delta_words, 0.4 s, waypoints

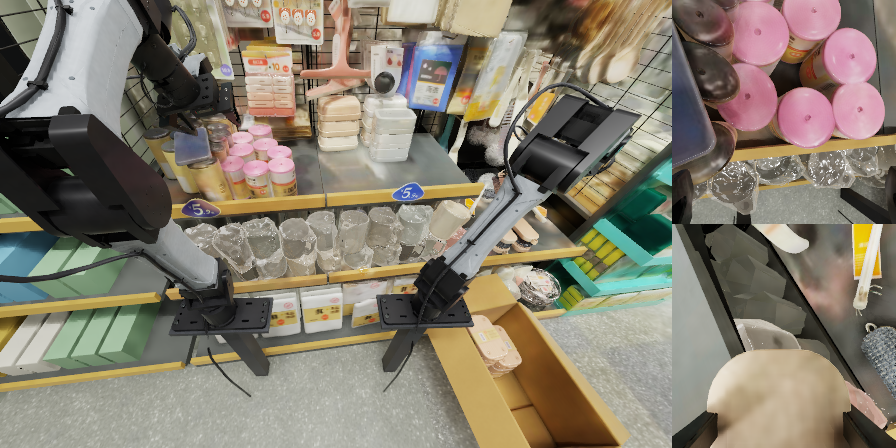R 515 423 591, -27 73 63, 75 57 -34, 52. L -251 235 510, 13 86 49, 98 -19 8, 96. Camera 469, 2 72 69, 100 -2 0

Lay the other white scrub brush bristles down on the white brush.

R right 26 down 78 near 22 ccw 21 tipright 21 close 40 L left 38 down 14 near 3 tipnear 1 cw 3 tipleft 10 open 1
